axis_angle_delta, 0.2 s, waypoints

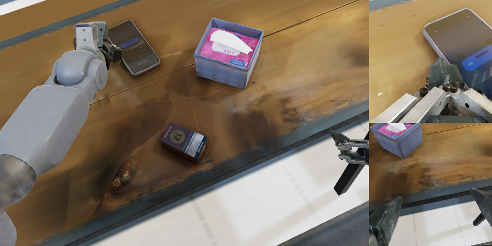R 548 -275 166, 74 27 -61, 34 -94 0, 85. L 885 241 7, 79 0 -61, 0 -100 0, 0. Camera 131 -10 868, 52 5 -85, 3 -100 -5

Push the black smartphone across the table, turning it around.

right position: 0.0 0.0 0.0; rotation: 0.81 -0.39 -0.43 0.1; gripper: 8.6
left position: 0.4 -0.4 0.3; rotation: -0.27 -0.93 0.24 0.1
